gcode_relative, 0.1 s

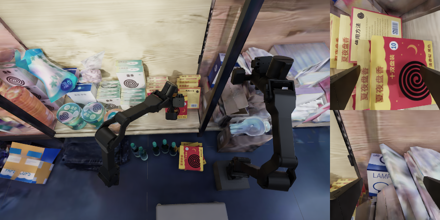R 359 -338 495, 92 1 -40, 1 -100 1, 86. L 376 -44 232, 46 -48 -75, -83 5 -55, 86. Camera -138 24 1026, 51 0 -86, -4 -100 -2

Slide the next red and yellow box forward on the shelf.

T2 G91 G1 X1.1 Y1.1 Z0.2 A0.0 B0.0 C0.0 S86.0
